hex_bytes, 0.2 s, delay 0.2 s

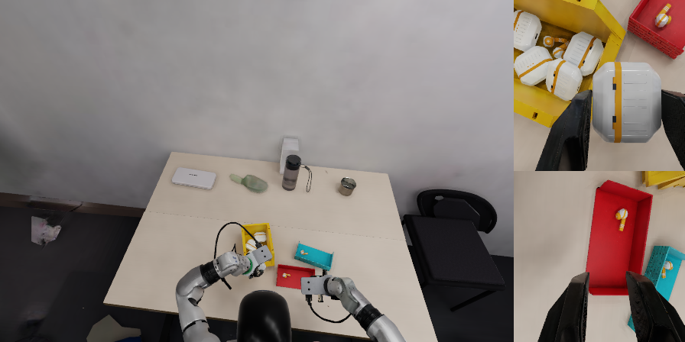R 214 956 325, -41 85 32, -2 -36 93, 27. L 37 974 395, 43 84 33, 47 11 -88, 45. Camera 1073, 2 75 66, 100 -3 0

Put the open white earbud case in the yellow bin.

800800800800800800AD48736F48BE8F07DF778852
